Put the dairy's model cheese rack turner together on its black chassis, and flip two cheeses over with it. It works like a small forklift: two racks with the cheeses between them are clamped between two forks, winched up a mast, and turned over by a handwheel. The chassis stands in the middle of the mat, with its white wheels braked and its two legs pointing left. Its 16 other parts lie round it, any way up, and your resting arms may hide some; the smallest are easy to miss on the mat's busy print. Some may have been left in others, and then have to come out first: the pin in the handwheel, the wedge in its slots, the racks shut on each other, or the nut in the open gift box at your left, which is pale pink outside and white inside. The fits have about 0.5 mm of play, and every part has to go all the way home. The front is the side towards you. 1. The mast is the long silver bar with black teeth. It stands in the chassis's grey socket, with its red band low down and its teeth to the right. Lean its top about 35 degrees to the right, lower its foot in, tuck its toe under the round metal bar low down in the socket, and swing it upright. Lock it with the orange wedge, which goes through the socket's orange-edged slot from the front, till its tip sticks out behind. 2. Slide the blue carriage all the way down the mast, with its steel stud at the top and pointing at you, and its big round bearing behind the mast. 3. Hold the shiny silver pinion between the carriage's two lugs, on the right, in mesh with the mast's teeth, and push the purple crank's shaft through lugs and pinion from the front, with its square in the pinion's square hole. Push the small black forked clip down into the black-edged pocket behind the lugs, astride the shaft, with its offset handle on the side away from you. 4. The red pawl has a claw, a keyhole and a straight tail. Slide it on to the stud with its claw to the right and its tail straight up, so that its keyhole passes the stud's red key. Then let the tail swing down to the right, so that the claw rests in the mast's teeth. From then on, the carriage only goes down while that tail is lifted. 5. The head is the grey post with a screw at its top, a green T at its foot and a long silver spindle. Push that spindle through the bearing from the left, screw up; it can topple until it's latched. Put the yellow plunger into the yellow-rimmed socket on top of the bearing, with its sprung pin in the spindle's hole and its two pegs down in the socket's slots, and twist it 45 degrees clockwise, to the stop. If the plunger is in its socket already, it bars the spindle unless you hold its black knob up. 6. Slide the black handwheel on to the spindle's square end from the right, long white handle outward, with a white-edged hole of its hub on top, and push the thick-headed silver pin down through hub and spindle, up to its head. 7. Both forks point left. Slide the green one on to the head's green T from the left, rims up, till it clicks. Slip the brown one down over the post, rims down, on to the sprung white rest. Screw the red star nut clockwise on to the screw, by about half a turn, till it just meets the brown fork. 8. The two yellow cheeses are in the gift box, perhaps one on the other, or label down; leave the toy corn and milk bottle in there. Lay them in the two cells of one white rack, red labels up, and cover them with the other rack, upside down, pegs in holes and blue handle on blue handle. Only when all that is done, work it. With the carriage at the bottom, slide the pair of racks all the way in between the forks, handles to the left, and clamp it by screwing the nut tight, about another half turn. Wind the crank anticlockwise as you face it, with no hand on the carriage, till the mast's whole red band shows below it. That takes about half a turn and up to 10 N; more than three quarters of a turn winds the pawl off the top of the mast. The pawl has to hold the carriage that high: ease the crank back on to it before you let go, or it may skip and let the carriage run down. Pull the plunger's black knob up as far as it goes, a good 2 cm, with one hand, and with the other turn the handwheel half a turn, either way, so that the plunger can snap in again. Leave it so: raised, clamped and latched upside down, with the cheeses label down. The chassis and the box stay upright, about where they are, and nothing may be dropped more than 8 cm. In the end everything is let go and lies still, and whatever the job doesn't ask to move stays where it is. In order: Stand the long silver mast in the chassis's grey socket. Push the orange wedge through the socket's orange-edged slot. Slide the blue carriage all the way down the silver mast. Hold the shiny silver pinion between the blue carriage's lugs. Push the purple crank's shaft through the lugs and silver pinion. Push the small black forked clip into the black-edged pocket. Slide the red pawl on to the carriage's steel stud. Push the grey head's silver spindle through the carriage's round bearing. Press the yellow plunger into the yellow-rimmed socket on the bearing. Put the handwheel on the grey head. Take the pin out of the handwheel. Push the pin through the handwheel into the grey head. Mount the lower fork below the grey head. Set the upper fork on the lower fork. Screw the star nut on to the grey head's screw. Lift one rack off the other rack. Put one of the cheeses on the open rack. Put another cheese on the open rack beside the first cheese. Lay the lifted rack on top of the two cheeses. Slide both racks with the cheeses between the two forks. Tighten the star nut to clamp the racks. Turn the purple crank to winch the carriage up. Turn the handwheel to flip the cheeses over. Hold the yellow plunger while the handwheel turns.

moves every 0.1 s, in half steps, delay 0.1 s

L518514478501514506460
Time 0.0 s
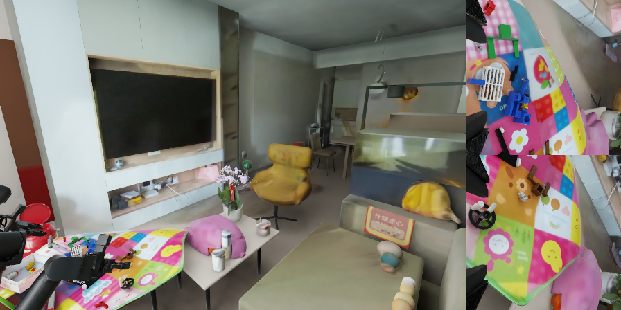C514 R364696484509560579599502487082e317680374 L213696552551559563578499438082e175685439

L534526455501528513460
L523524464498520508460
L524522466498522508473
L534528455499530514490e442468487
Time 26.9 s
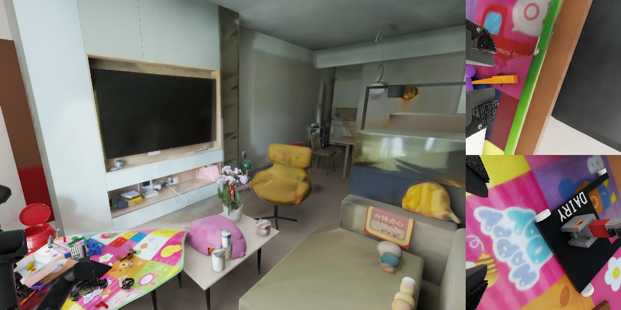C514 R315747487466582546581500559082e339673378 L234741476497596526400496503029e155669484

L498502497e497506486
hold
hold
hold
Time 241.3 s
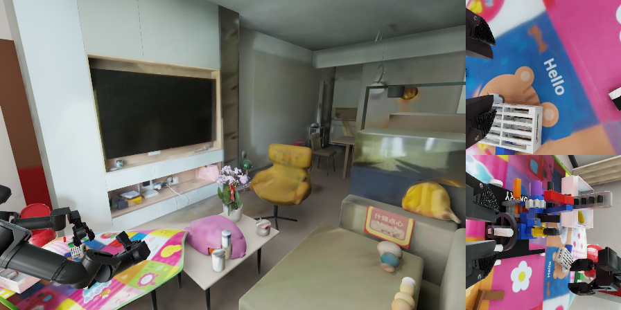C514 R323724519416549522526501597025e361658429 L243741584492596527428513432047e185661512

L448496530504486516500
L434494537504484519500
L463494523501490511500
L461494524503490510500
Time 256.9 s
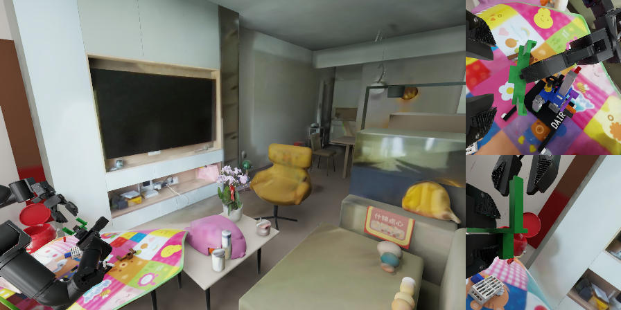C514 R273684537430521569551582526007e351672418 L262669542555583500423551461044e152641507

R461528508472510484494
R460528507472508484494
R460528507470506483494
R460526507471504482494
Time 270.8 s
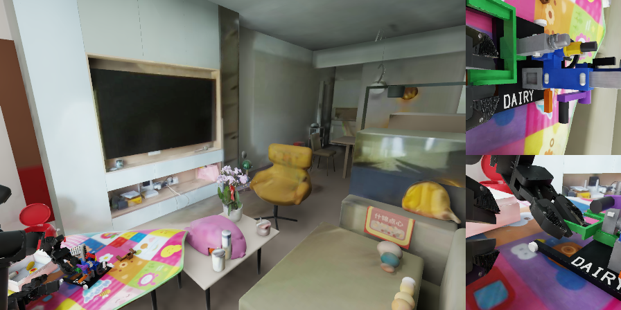C514 R250736494469545584522589460019e319680375 L271743522581550471468497405018e164673488

L510500497
L506502499
hold
hold
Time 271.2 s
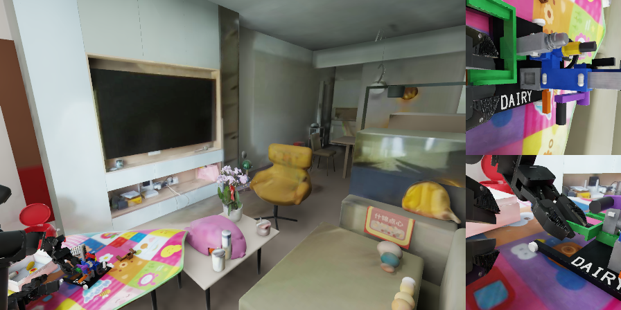C514 R250736494469545584522589460019e319680375 L272743522581550471468497405018e164673488

hold
L502500499500500500514
L502500499500500500512
L502500499500500500511
L500500500500500500505
hold
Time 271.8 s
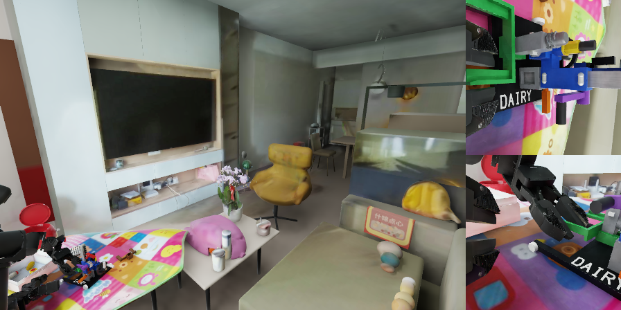C514 R250736494469545584522589460019e319680375 L273744521581550470468497405029e164673488

hold
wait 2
L482488508
L462478515
L451460519
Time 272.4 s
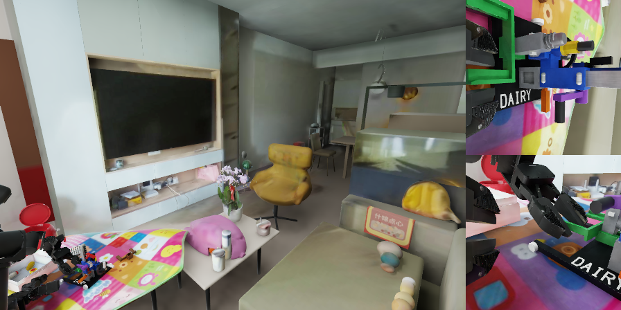C514 R250736494469545584522589460019e319680375 L269741523581550470468497405029e162671488

L452448516
L471466510
L489492501
L499502494
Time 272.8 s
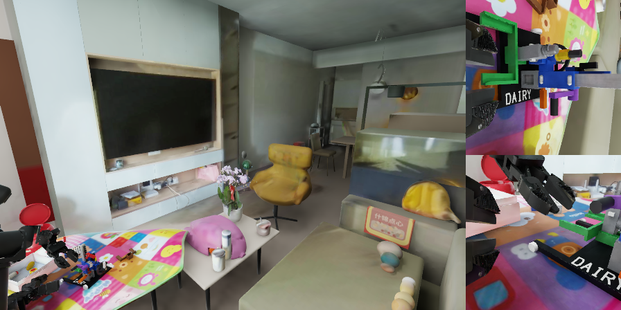C514 R250736494469545584522589460019e319680375 L264735525581550471468497405029e156667488

hold
hold
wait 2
R527500491494500494500
R557502484489500488500
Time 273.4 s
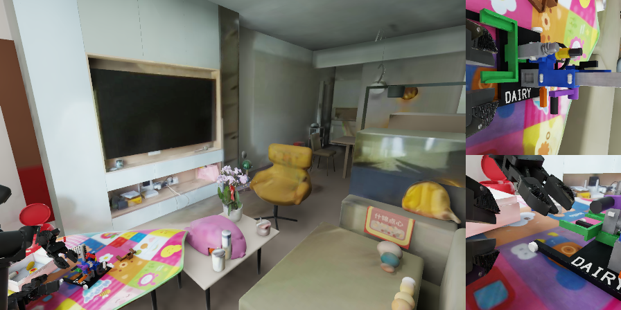C514 R252736493469547583524588458019e321680374 L263735525581550470468497405029e156667488

R573502479487500485500
R541498488492500491500
R540496489492500491500
R556500482488500486500
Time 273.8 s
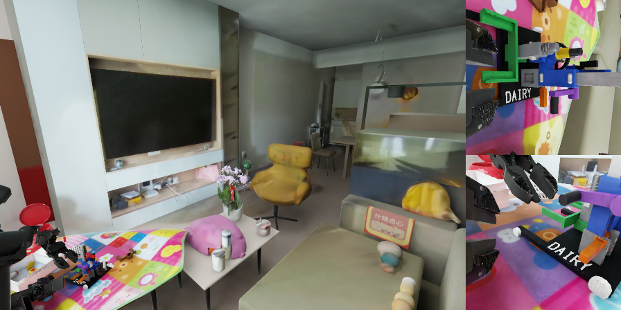C514 R263737490474556579531582452019e328676372 L263735525581550470468497405029e156667488

R572500482487502485500e534474483
R540498489493500492500e514484485
R543498494492500491500
R561500491489500485500
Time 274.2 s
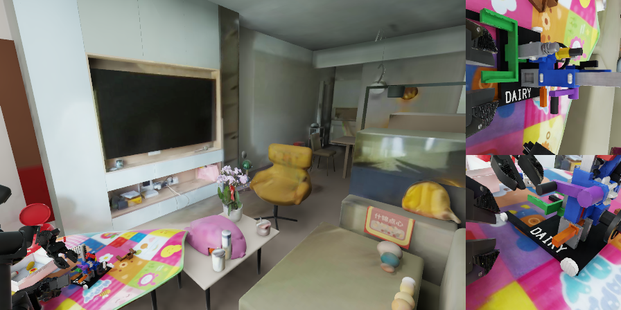C514 R274738486480565574538575445019e333673371 L263735525581550470468497405029e156667488

R574496497490500483500
R571498503488498484500
R573496511490498483500
R575494515491500480500e528490514
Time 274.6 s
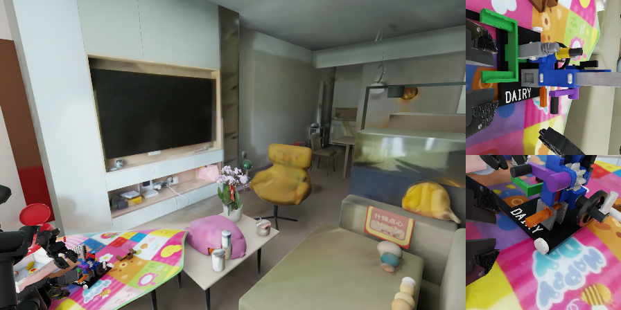C514 R289738486488573568547564439019e340670373 L263735525581550470468497405029e156667488

R572496514489498481500e524492514
R572494517490498483500
R578494520491500480500
R545494511496500489500
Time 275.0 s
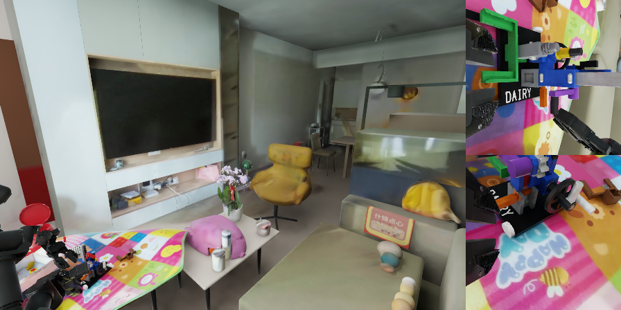C514 R304738489498579561555552435019e346668376 L263735525581550470468497405029e156667488

R545496511496498489500
R560500509489498485500
R579496517489498481500
R548498512495498487500
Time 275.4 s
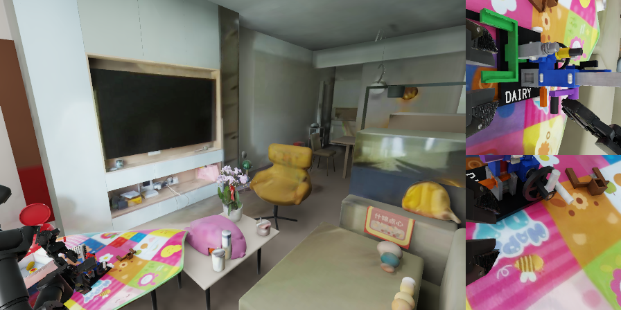C514 R315738491505583556560543432019e350666380 L263735525581550470468497405029e156667488

R547498510495500487500e509498511
R561502507489500485500
R577496518490500483500
R551498513495498487500
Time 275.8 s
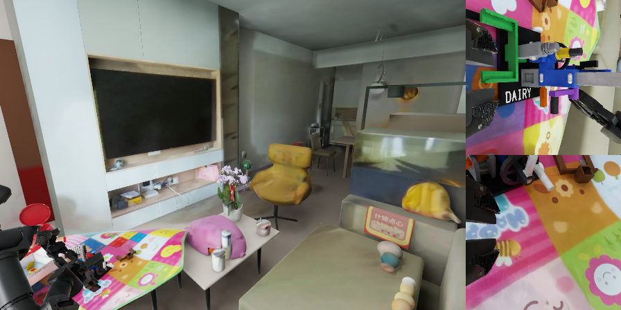C514 R326738493513585551564532430019e353665384 L263735525581550470468497405029e156667488

R548498512495498487528
R561502511488498484528
R574498518489500481521
R564496535492498482508
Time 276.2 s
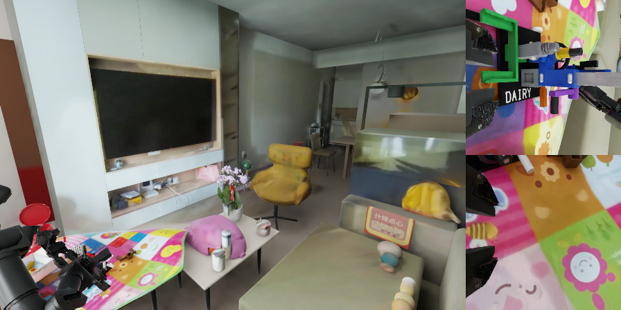C514 R337738495521586546568521430045e356665389 L263735525581550470468497405029e156667488

R552500551491496484500
R531498542494498490500e491522542
R512498546498498492500e483526544
R498502561497496495500
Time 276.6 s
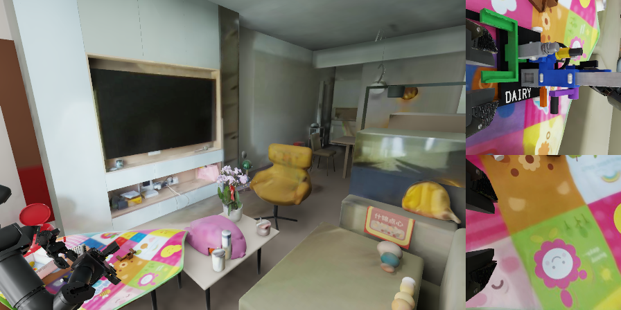C514 R344738504528586543571512430047e355668399 L263735525581550470468497405029e156667488

R498500570497494495500
R498500570497496495500
R496500569497496495500
R491500574499494494500
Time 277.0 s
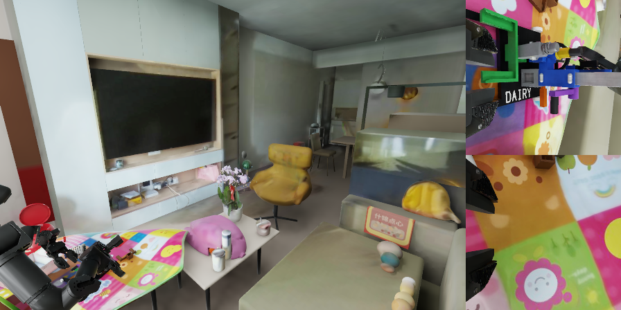C514 R342738519529586542574509433047e352672412 L263735525581550470468497405029e156667488

R499500542
R496502541498498497500
R493504557496496498500
R489498573498494497500
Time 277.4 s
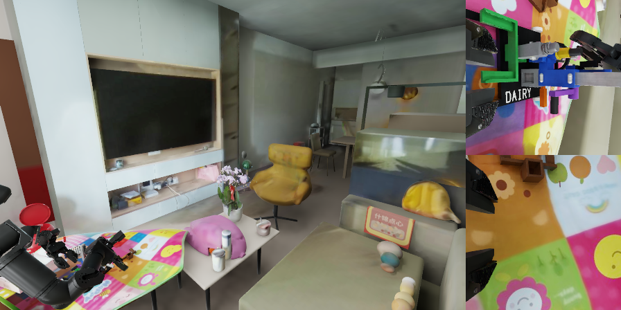C514 R341738530530586542576506435047e348673423 L263735525581550470468497405029e156667488

R499500542
R488502539499496498500e477502541
R479504553497494499500e467500555
R474498563498494501500
